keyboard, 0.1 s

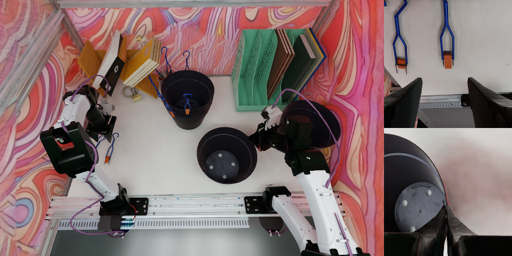R 228 651 339, -52 51 69, 85 18 50, 1. L -409 751 385, -3 100 -2, 99 2 -10, 57. Camera 849, -1 86 50, 100 1 0

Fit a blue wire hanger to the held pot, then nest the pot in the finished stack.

R> d1 x1 L> f3
